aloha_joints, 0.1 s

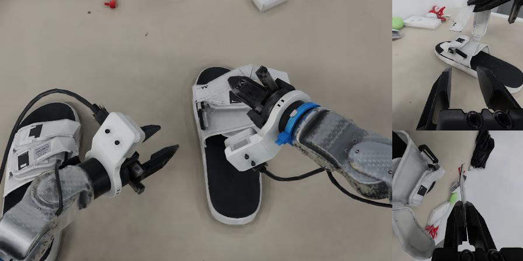R joints -97 -62 102 -4 -4 11 1, 410 -55 142, 76 53 -39, 12 47 87, 3. L joints -44 55 -39 -3 -58 19 -20, 356 51 91, 55 -76 -34, -81 -59 1, 34. Camera 83 28 661, 45 -4 -89, -8 -100 0
[-0.771, 0.964, -0.674, -0.052, -1.014, 0.335, -0.342, 0.41, -1.695, -1.086, 1.778, -0.076, -0.077, 0.196, 0.024, 0.03]

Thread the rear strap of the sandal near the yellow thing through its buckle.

[-0.771, 0.964, -0.674, -0.052, -1.014, 0.335, -0.342, 0.43, -1.654, -1.098, 1.798, -0.095, -0.132, 0.223, -0.056, 0.00]
